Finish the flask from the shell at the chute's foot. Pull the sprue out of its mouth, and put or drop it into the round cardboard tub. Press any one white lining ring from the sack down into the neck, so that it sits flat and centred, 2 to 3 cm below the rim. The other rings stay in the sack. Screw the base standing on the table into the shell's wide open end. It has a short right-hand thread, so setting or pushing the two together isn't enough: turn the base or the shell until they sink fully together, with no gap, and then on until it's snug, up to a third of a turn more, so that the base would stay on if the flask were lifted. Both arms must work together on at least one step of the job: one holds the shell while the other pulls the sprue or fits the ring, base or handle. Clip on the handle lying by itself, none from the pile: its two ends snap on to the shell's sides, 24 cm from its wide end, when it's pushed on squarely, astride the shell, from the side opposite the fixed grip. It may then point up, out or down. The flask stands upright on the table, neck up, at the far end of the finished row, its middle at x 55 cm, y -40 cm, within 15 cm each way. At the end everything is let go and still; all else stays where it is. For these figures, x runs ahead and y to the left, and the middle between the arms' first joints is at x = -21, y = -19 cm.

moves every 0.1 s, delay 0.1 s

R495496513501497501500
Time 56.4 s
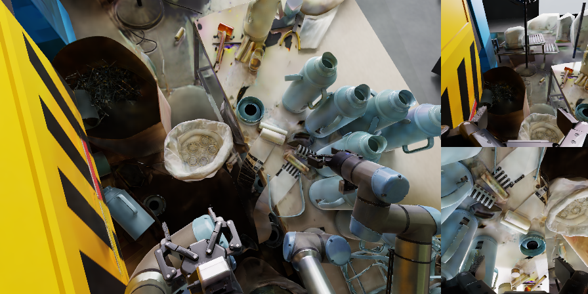C575 R608705298492587548402501482088 L495630247466557575593511534088

R483487547505488504500
R468476589511477508500
R461472619516469510500
R462475624519467510500
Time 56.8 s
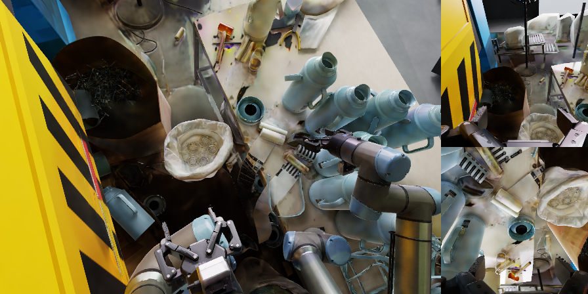C575 R600700319477582552407497463088 L495630247466557575593511534088

R470483609519471508500
R481491573514481505500
R492497533507492502500
R499499508
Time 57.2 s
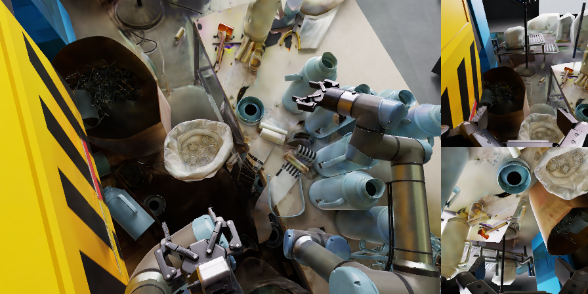C575 R590694354452568556424499436088 L495630247466557575593511534088

hold
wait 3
L502503502499501499500
L507511507497503496500
L516523514494507491500
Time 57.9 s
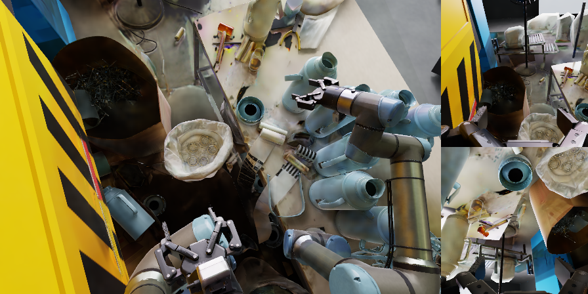C575 R589694355452567556424500435088 L495631247467558575594511534088

L525534519491510486500
L533542522489513481500
L540547522487514477500
L546548520486515473500
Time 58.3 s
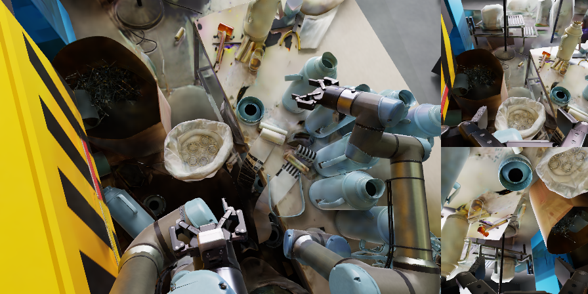C575 R589694355452567556424500435088 L505644254489570570598495520088

L552547517485514470500
L555542514485513467500
L555536512485511466500
L553528509485510465500
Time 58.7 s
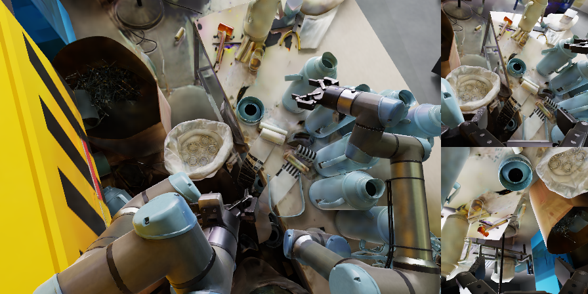C575 R589694355452567556424500435088 L524660260530578555591460508088

L549521508486507466500
L543514508487505467500
L535509509488502470500
L527505510489501474500
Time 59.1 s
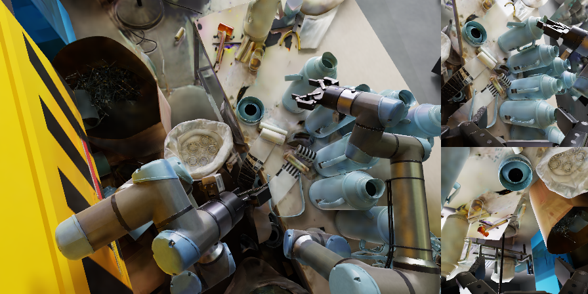C575 R589694355452567556424500435088 L541668263566565538567426510088

L521503509491500479500
L515502507493499484500
L508501505496499490500
L503500503498499496500
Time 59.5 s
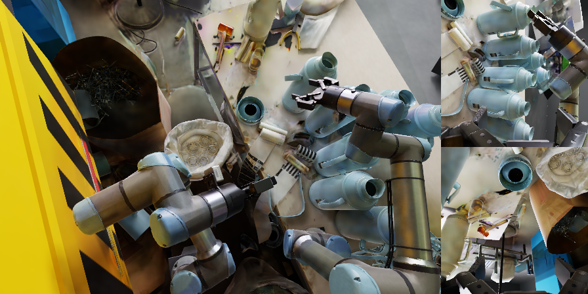C575 R589694355452567556424500435087 L549669266581549533546413519088

hold
hold
hold
hold
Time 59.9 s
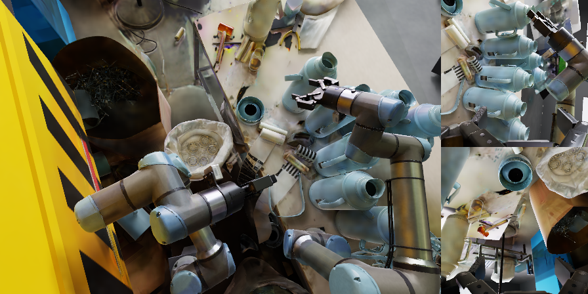C575 R589694355452567556424500435087 L549669267581548533544412520088

L501499500500500498500
L502497503498499494500
L503494510496496488500
L502490517493493483500
L499487524491490477500
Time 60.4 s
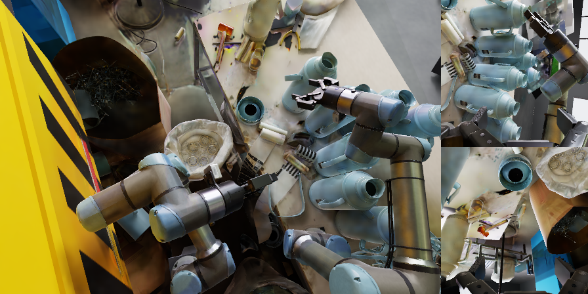C575 R589694355452567556424500435087 L550667269585541534534409524088

L494485532489487472500
L486485540488484469500
L476487547486482466500
L463493553485479465500
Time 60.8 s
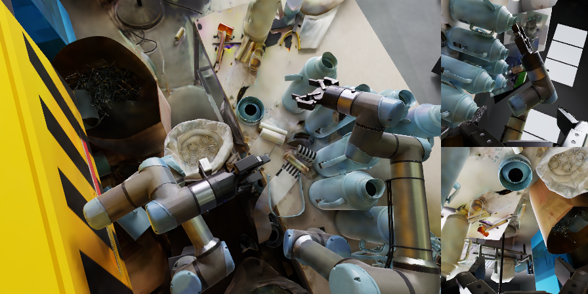C575 R589694355452567556424500435087 L547662280588514545496408539088

L450502557485476464500
L438511558484473464500
L428524557484471465500
L421537552483470467500
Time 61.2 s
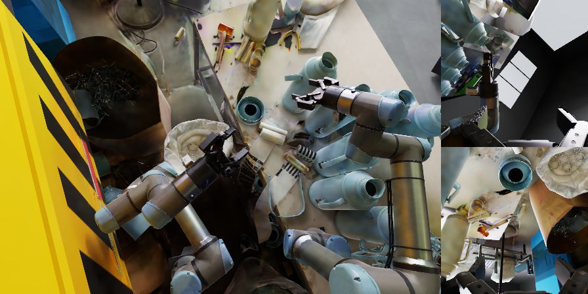C575 R589694355452567556424500435087 L528663300570488570444430544088

L417549544483470469500
L417558534483471472500
L421565524484472475500
L429566514485475479500
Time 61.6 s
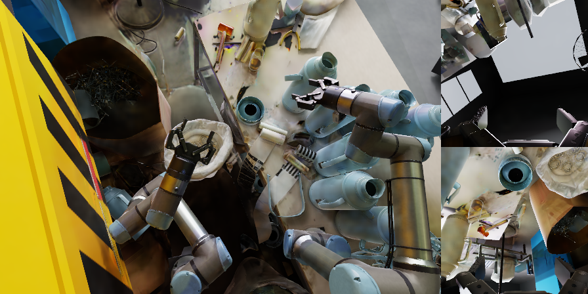C575 R589694355452567556424500435087 L498681315533484593409467526088

L439563506487477482500
L450555501489481486500
L464544498492486490500
L477528498495492494500
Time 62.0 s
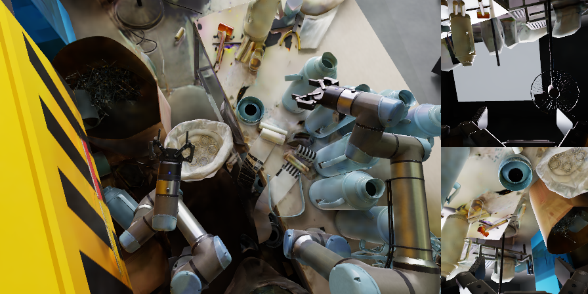C575 R589694355452567556424500435087 L477702317503495600400491503088

L490512498498496497500
L497503499
hold
hold
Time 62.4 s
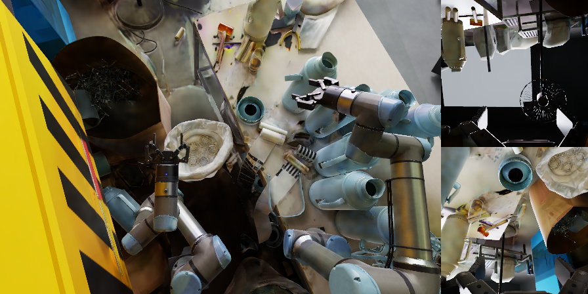C575 R589694355452567556424500435087 L473707316498498600400495497088

hold
L495504503498499499500
L482514512495497495500
L464531524490492490500
L447552534484487484500
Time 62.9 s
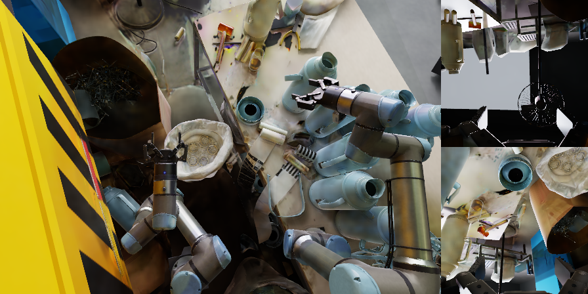C575 R589694355452567556424500435087 L469710319495502600400498495088

L436574538478483481500
L430596538472481479500
L430617531468479480500
L434635520463477481500
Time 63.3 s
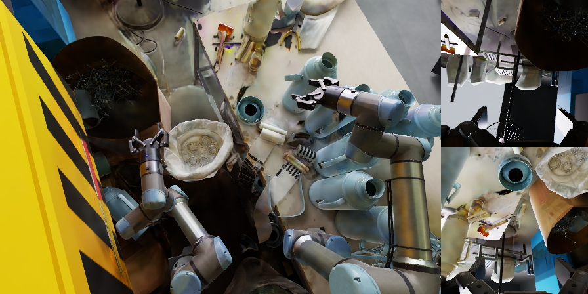C575 R589694355452567556424500435087 L446739332478534592406517471088

L442646505460477484500
L453650488457478487500
L464646472456480491500
L475635459456483495500
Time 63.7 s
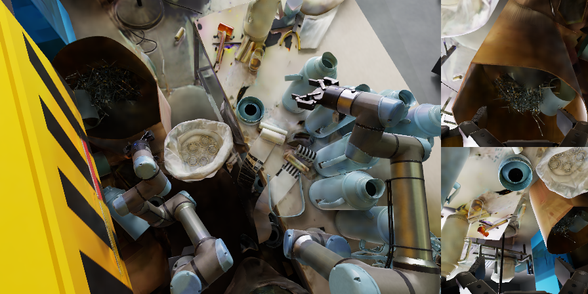C575 R589694355452567556424500435087 L425792332468578554423511438088

L483619451458486498500
L489601448461490500500
L493581450465493501500
L495561457471496502500
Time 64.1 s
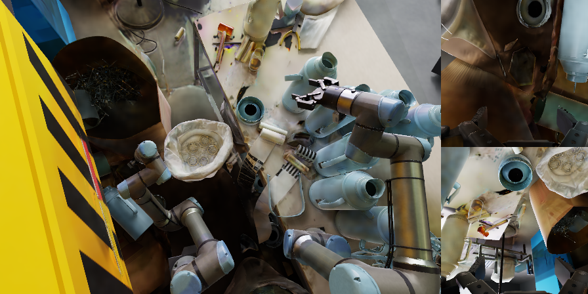C575 R589694355452567556424500435087 L419834314466594501435477428088

L497542466478498502500
L499525479486499502500
L500511491494500501500
L500504498
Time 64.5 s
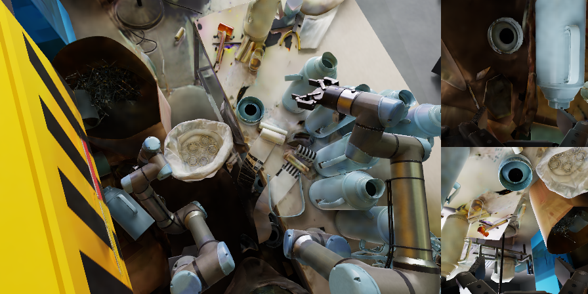C575 R589694355452567556424500435087 L418848303464590476437458434088

hold
hold
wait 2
L497503497498499498500
L488512491493496495500
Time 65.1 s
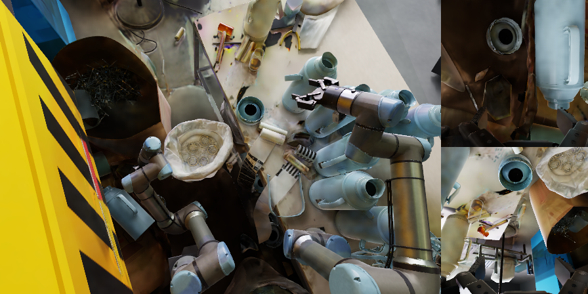C575 R589694355452567556424500435087 L418849303464590476437458435088

L477523482487491490500
L467530471482486485500
L463531460478483481500
L463527451475481478500
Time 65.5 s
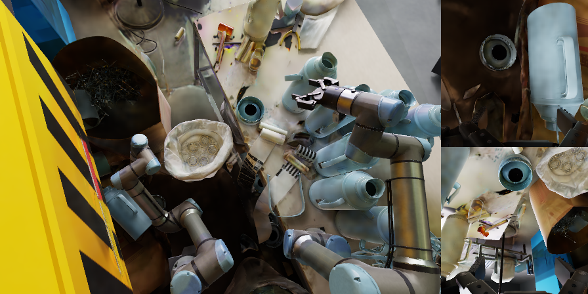C575 R589694355452567556424500435087 L410858295481588457439455435088

L467518446474480476500
L472508444475479475500
L478498446477480477500
L483491453480483480500
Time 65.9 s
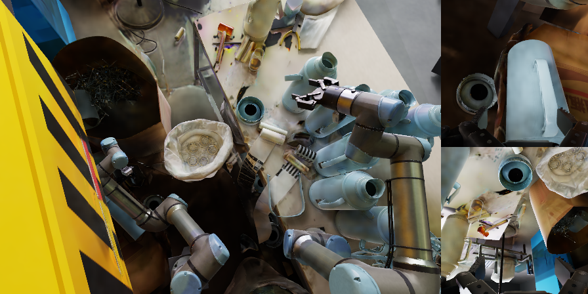C575 R589694355452567556424500435087 L399865274521569431441453434088

L488488464485487484500
L492490478491492489500
L496495490496496495500
L499498498
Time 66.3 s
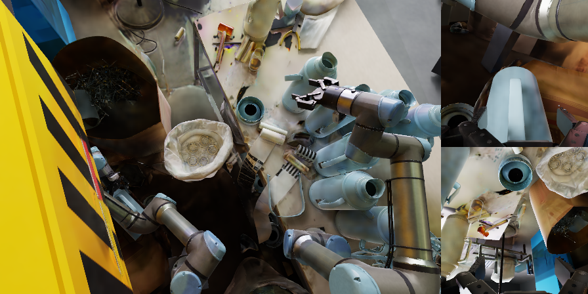C575 R589694355452567556424500435087 L395862262544550426442453434088

hold
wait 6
L495511500
L487534500
L484543499
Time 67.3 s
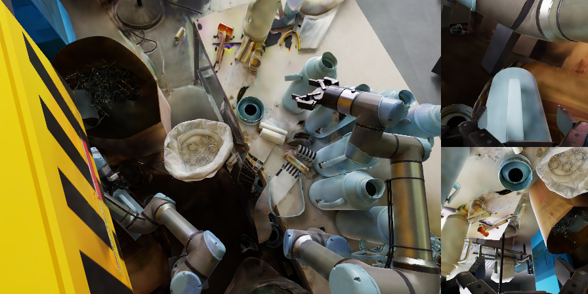C575 R589694355452567556424500435087 L394864262545550426442453433088

L490529498
L498510498
L501502499
L501502499
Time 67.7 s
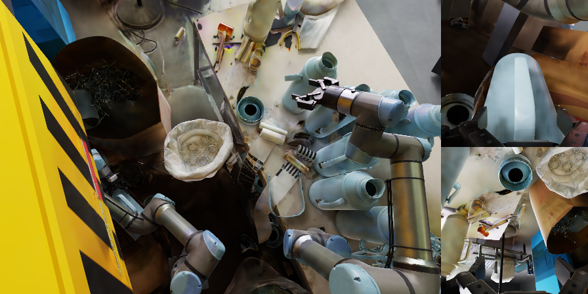C575 R589694355452567556424500435087 L391872262545550426442453433088

hold
hold
L500500499499500500460
L500500499499500500460
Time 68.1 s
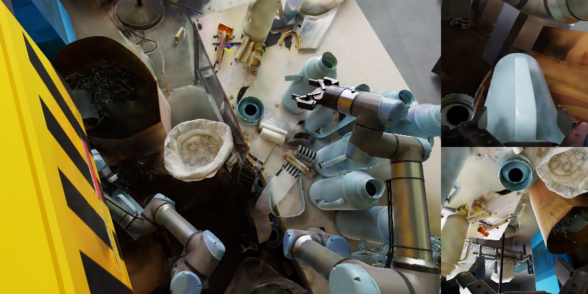C575 R589694355452567556424500435087 L391873262545550426442453434087

L500500500499500500460
L500500501500500500460
L500500501500500500460
L499499501500500500460
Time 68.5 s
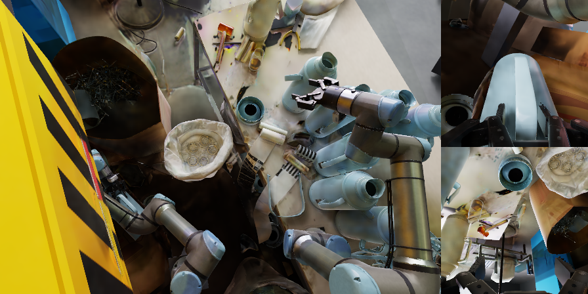C575 R589694355452567556424500435087 L391873261545549425442452434036

L500499501500500500472
L499501500500500500478
L500501500500500500478
L500501500500500500478
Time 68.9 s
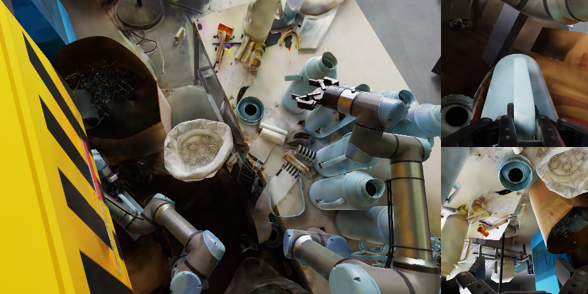C575 R589694355452567556424500435087 L391873261545549425442452434022

L502489495496502504490
L507462484489507513490
L513438474482512522490
L513443477484511521490
L507471488492506511490
